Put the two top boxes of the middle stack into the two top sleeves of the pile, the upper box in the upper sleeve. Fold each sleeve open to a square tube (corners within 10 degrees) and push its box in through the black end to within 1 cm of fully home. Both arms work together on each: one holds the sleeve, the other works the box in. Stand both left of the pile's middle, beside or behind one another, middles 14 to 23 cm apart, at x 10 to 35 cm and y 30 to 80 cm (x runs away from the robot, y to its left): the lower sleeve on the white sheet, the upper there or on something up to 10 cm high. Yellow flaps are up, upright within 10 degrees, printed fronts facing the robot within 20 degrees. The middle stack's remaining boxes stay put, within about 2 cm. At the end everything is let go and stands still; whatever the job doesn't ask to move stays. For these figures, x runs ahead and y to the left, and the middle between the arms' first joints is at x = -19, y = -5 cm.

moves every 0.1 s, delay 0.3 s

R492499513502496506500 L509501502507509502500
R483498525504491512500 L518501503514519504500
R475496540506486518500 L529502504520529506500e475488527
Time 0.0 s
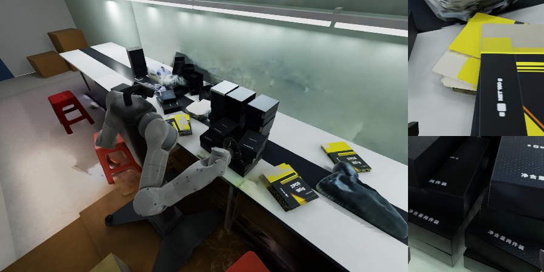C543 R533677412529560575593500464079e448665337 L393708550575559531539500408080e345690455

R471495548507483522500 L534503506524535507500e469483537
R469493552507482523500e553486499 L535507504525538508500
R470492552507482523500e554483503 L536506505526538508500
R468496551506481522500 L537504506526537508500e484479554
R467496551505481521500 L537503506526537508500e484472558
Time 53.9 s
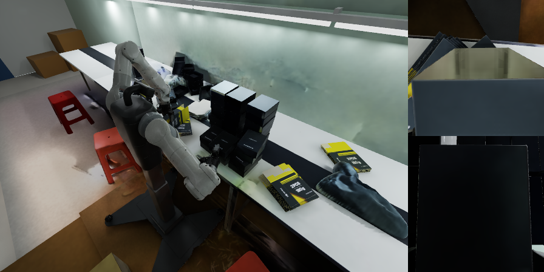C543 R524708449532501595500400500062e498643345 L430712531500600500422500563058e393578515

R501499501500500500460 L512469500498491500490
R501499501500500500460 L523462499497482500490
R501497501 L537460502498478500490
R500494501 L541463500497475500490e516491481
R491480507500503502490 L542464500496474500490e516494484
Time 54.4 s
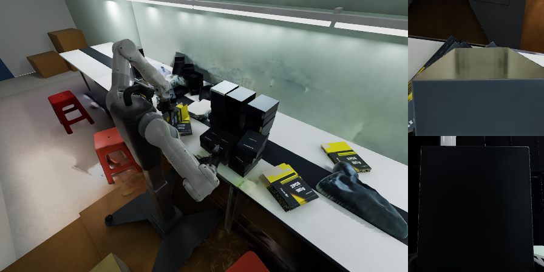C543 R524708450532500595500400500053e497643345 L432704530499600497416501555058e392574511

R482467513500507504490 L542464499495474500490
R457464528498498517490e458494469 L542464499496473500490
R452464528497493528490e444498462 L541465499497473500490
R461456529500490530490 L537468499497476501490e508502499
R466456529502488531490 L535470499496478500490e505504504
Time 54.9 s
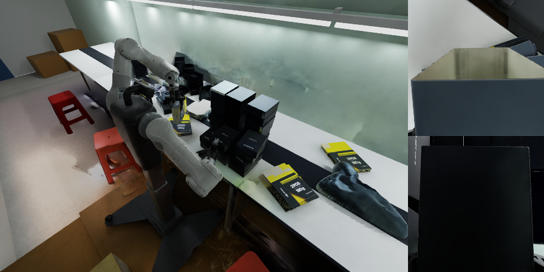C543 R521698456536502593505400501053e498638345 L452685529501599488400502508058e400570502

R474467523503487532490e483511493 L528478498496483499490
R480474518504486532490e492516498 L521484499498488500490
R488472517506487531490 L511492498499494500490
R488473517505487531490 L504497499
R484478517504485532490e526504515
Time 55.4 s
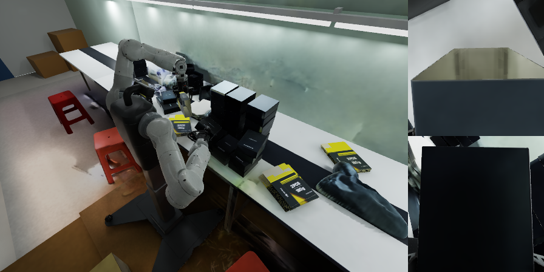C543 R501683469507519598560421511053e484639336 L468671528506598483405501469058e405571500

R483479517504485531490e531501519
R487477517504487528490
R487480516504487526490
R487486512503489522490
R489489510502490518490
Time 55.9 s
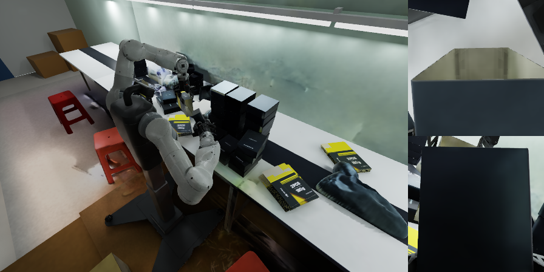C543 R494672477476507597591468525053e493641341 L470670528507598483406501466058e406571499

R491491508502492513490
R494494506501495508490
R496497503500497504490
R498498501
hold
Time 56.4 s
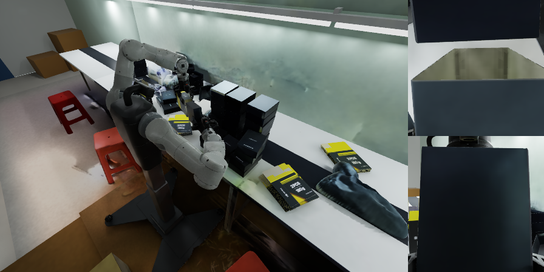C543 R489666482461492592592499539053e506635352 L470670528507598483406501466058e406571499

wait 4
R504497505500496500490
R508495509499491500490
R510496513498490499490
R507497513498492499490
R504498510499495499490
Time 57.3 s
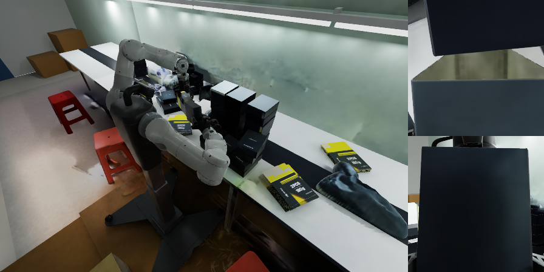C543 R489665483456491589590503544053e509633356 L470670528507598483406501466058e406571499

R503497506
R500497503500502499490
R498498501500504499490
R494498498502507500490
R493501497503508500490
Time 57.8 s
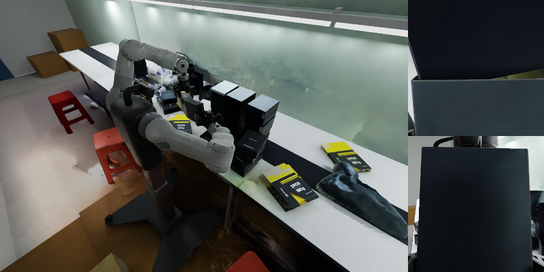C543 R491664488448493585585503552053e515628364 L470670528507598483406501466058e406571499

R492502497504508501490
R492503498504508501490
R492505499505507502490
R493506499505505502490
R494508501504503502490
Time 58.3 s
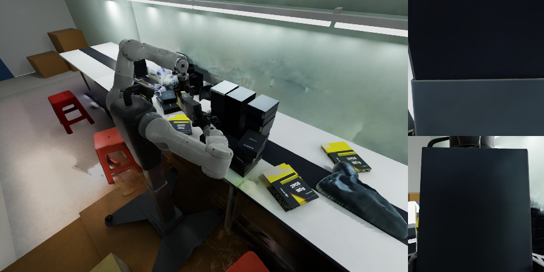C543 R488664487458490590591500542053e513630361 L470670528507598483406501466058e406571499

R494509503504502503490
R495509505504501502490e515495528
R495510506503500502490e514496529
R495507510
R494506512501500500490
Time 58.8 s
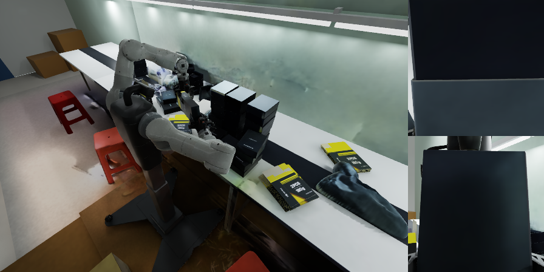C543 R485666487466480592594500535053e516630366 L470669528507598483406501466058e406571499

R496504508
R498503503
hold
hold
hold
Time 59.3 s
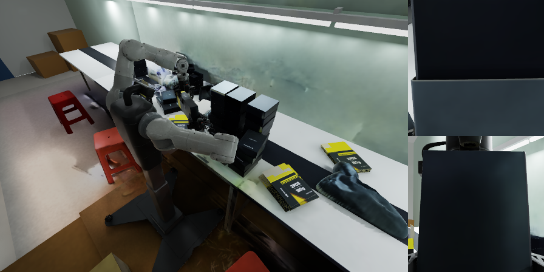C543 R483668491466477591594500535053e521630377 L470670528507598483406501466058e406571499

R497503509
R494505517
R489507528
R487508535
R484509538
R484510538
R487508530e501500541
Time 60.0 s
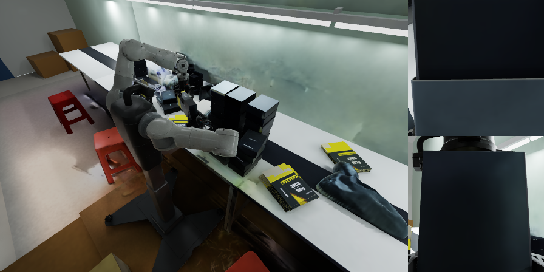C543 R480670500466476591594499534053e523631386 L470670528507598483406501466058e406571499

R491507522e499497532
R495503512
R499501504
hold
hold
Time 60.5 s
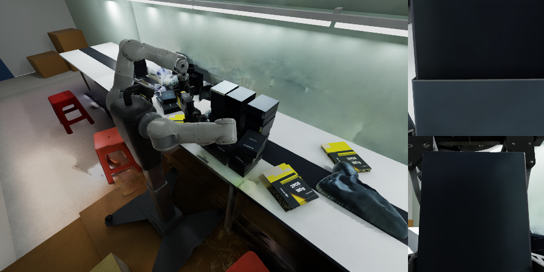C543 R475673514466476591594500535053e525632405 L469670528507598483406500466058e406571499

L500490502500500500522
L500480504501500501522
R501501500502500499490 L501470506500500499515
R500500500504499498490 L501465506498500498500
R499500500509497488490e499503507 L500470505497500498500
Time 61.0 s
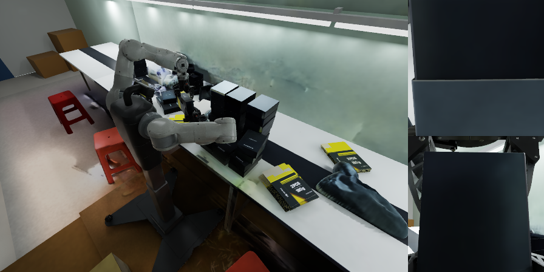C543 R474673514466477591594500535053e525632406 L469668528506598482406499466070e405571499

R498500500513496478490e499500509 L502477504497500498500e488501510
R499501500518496465490 L501486501496500498500e490503512
R499501500522495455490 L502490500496499497500
R502500501525497451490 L501495499495499498500
R505501501526499450490e500492497 L501496499495500498500
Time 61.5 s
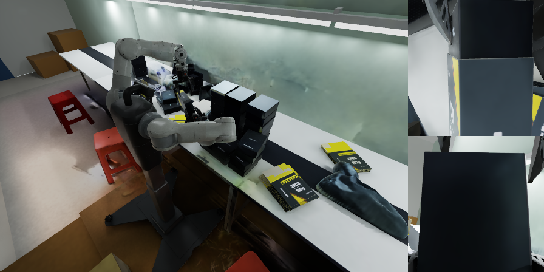C543 R474673514456473585589472537053e524633408 L469654530507597478406500466078e401570501

R504500501526499449490 L501497499494500498500
R504497502526500449490 L502496498494500498500
R504495502527501450490 L502497499495500498500
R502494501527502450490e498470493 L502497499495500498500
R501494500526503449490e497466492 L501497499495500498500
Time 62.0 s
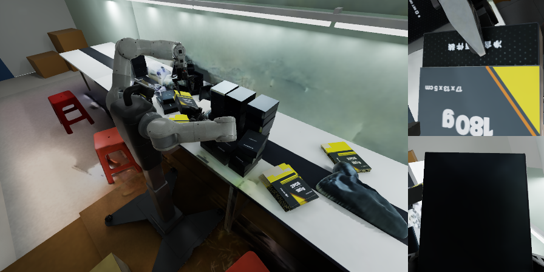C543 R473676514432492573524403511053e524630407 L469651529511594469406500466078e398571505

R499492500526503449490 L501497499495500498500
R499491501526505450490 L501499498495500498500
R499494500524506452490 L501500499496500498500
R497492499521505458490 L500507500497500499500
R496492500518504462490 L500513502497500499500
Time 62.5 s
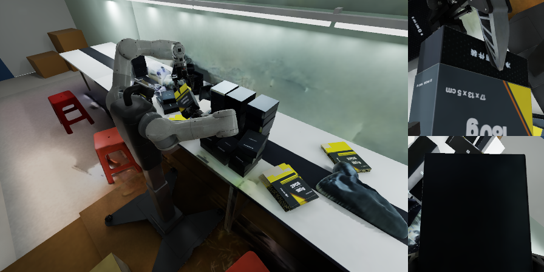C543 R475677514442519579436429470053e523617402 L470650528514591461406500466078e397573509

R495494500513502473490 L499522503
R494495500509501482490 L497528505
R496497500505500491490 L496527504e498511514
R496497499502499498490 L497524504e497511514
R498497500 L500513501
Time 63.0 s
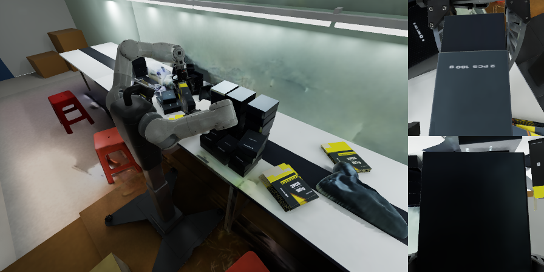C543 R476676515466525591406494467053e521608403 L470655528516589457406501466078e397576512

R498497500 L499505499
R498497500
R498498500
hold
hold
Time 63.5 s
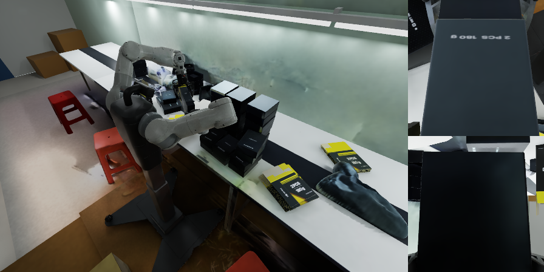C543 R475676514468524591406500467053e520607404 L469663529516589456406500466078e397579516

hold
hold
L500501501499500499468
L500503501499499499468
L500503501500499500481
L500503500500500500490
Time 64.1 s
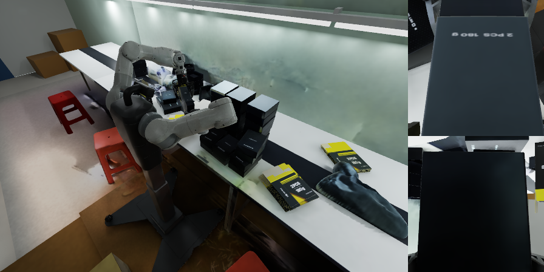C543 R475675514467523592406500466053e520607404 L469663529516588456406500466073e397579516

L500502501500500500490
L500502501500500500490
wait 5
R501500497500500500515
R502501494500500500515
R506504484500500500513
